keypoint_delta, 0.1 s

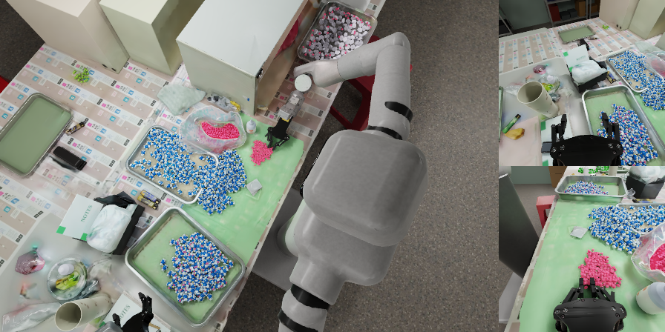R 90 1091 412, -43 47 -77, -87 -1 49, 13. L -303 847 -123, -53 59 61, 76 2 64, 70. Camera 1106, 0 96 29, 100 0 0

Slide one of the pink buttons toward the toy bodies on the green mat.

R502505501496499502504500498
